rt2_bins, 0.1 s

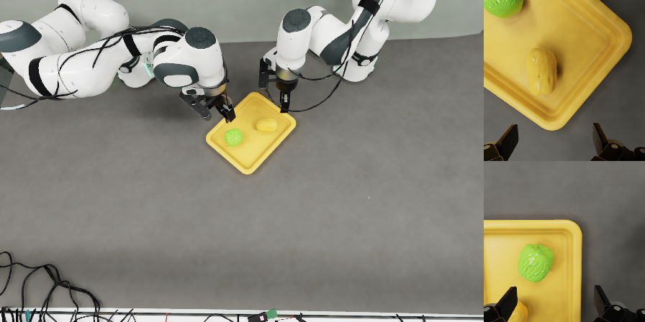R 332 -80 173, -1 0 -100, -67 -74 1, 89. L 270 162 151, 0 2 -100, -100 6 0, 86. Camera 797 37 934, -34 -4 -94, 0 100 -4

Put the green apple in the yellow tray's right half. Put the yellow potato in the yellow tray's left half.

0 128 128 128 128 128 128 0 128 128 128 128 128 128 10
